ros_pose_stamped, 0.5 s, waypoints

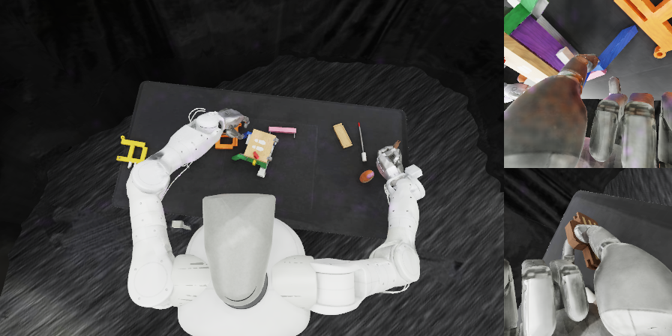R 500 -589 92, 83 -53 -18, -54 -84 0, 9, tips -39 -87 194, -40 -102 194, -24 -78 98, -3 -82 92, 18 -87 80. L 578 26 81, -6 -33 -94, 97 -24 2, 32, tips -46 73 197, -45 112 197, -25 75 101, -5 78 96, 15 80 86. Camera 42 -27 1288, 30 1 -96, 2 -100 -1
right_pose: {position: {x: 0.5003, y: -0.5894, z: 0.0921}, orientation: {x: 0.737, y: -0.216, z: 0.615, w: 0.179}}
right_gripper: {position: 0.0093}
right_thumb: {thumb_x: -0.0392, thumb_y: -0.0865, thumb_z: 0.1937}
right_index: {index_x: -0.0396, index_y: -0.1021, index_z: 0.1943}
right_middle: {middle_x: -0.0236, middle_y: -0.0780, middle_z: 0.0982}
right_ring: {ring_x: -0.0026, ring_y: -0.0816, ring_z: 0.0919}
right_little: {little_x: 0.0175, little_y: -0.0867, little_z: 0.0802}
left_pose: {position: {x: 0.5783, y: 0.0258, z: 0.0810}, orientation: {x: 0.776, y: 0.608, z: -0.129, w: 0.112}}
left_gripper: {position: 0.0317}
left_thumb: {thumb_x: -0.0457, thumb_y: 0.0727, thumb_z: 0.1974}
left_index: {index_x: -0.0449, index_y: 0.1123, index_z: 0.1973}
left_middle: {middle_x: -0.0254, middle_y: 0.0749, middle_z: 0.1006}
left_ring: {ring_x: -0.0052, ring_y: 0.0776, ring_z: 0.0960}
left_little: {little_x: 0.0152, little_y: 0.0804, little_z: 0.0858}

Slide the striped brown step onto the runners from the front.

right_pose: {position: {x: 0.4755, y: -0.4470, z: 0.1919}, orientation: {x: 0.712, y: -0.058, z: 0.692, w: 0.106}}
right_gripper: {position: 0.0000}
right_thumb: {thumb_x: -0.0392, thumb_y: -0.0864, thumb_z: 0.1938}
right_ring: {ring_x: -0.0027, ring_y: -0.0817, ring_z: 0.0918}
left_pose: {position: {x: 0.5245, y: 0.0766, z: 0.2342}, orientation: {x: 0.849, y: 0.506, z: -0.016, w: 0.151}}
left_gripper: {position: 0.0343}
left_thumb: {thumb_x: -0.0455, thumb_y: 0.0732, thumb_z: 0.1972}
left_index: {index_x: -0.0449, index_y: 0.1122, index_z: 0.1973}
left_little: {little_x: 0.0152, little_y: 0.0805, little_z: 0.0857}
